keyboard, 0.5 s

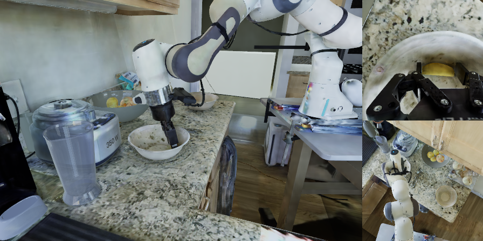R -27 365 676, 23 97 6, 27 0 -96, 63. Camera 384, 0 37 93, 100 0 0

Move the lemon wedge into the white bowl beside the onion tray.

> d1
